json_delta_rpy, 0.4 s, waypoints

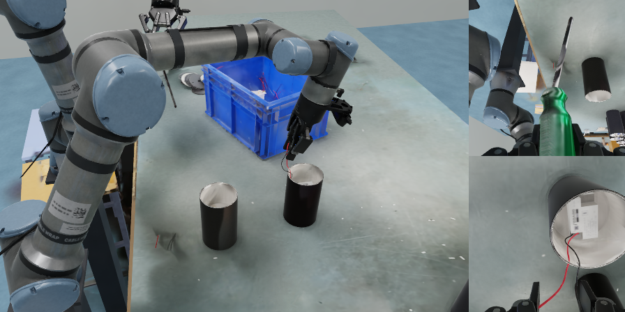R 633 -87 203, -30 3 -95, -12 -99 1, 42. L 329 216 397, -17 -72 -67, 98 -19 -4, 33. Camera 337 -899 839, 14 78 -61, 98 -18 0

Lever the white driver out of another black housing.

{"right": {"position": {"x": 42.1, "y": 7.8, "z": 1.3}, "rotation": {"roll": 0.1, "pitch": 0.3, "yaw": 4.6}}, "left": {"position": {"x": 0.2, "y": 0.1, "z": 0.1}, "grip": 0.00}}
